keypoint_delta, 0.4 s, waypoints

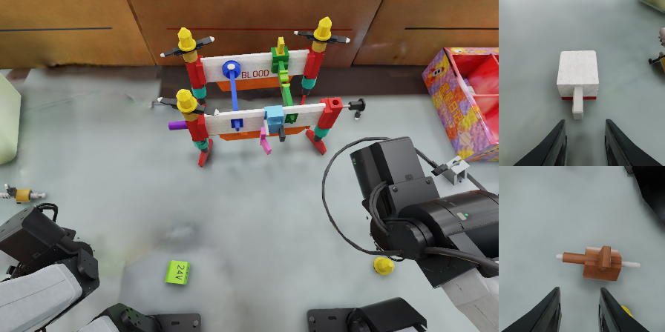R 270 422 115, 56 77 32, 52 -2 -85, 33. L -444 518 61, -85 50 13, 15 0 99, 33. Camera 553, 0 90 43, 100 0 0

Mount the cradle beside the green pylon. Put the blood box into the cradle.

R510521486526486494513488497 L499499500497496496499497505
